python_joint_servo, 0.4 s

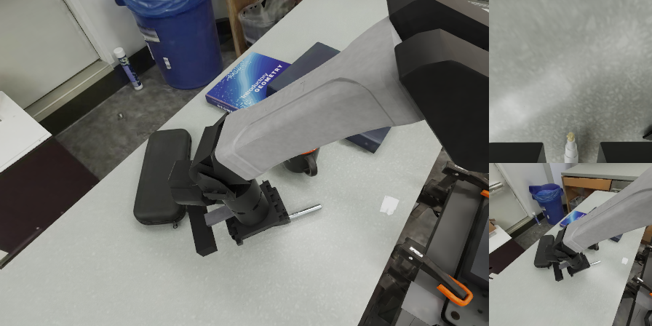R joints 26 136 97 -60 4 -29, 342 130 17, -11 -12 -99, 82 -58 -2, 8. Camera 221 309 518, 43 -39 -81, -79 -60 -13
arm.servo_j([0.451, 2.366, 1.701, -1.051, 0.062, -0.504])
arm.gripper.move(0.008)

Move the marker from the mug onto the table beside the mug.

arm.servo_j([0.451, 2.366, 1.701, -1.051, 0.063, -0.502])
arm.gripper.move(0.030)
